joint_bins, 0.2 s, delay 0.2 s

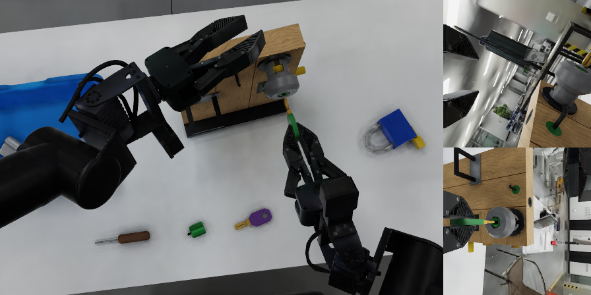R joints -7 -46 55 -118 -42 3 -49, 443 -112 268, 92 13 -37, 14 -99 0, 8. L joints -84 35 -122 -85 -68 28 24, 574 -42 408, 46 -88 -4, 78 43 -45, 43. Camera 233 38 1178, 22 -2 -98, -11 -99 0

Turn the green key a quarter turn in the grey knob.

127 129 128 129 127 129 129 0 128 128 128 128 128 128 128 108
